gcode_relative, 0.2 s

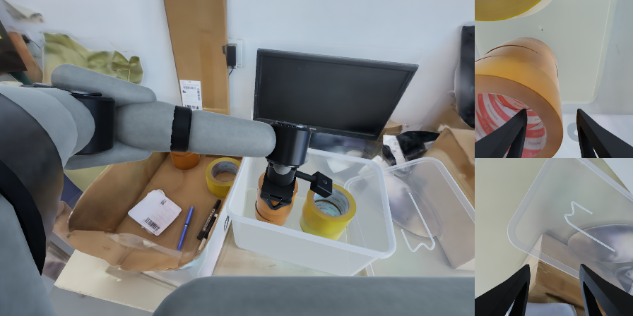R 266 -392 287, 0 0 -100, 89 46 0, 44. L 396 -35 137, 1 0 -100, -96 27 -1, 44. Base. Camera 64 58 620, 70 0 -72, 0 -100 0

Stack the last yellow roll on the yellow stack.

T1 G91 G1 X0.0 Y0.0 Z0.0 A0.0 B0.0 C0.0 S45.4
T2 G91 G1 X-3.9 Y-2.2 Z2.3 A-0.2 B0.1 C-0.3 S45.0
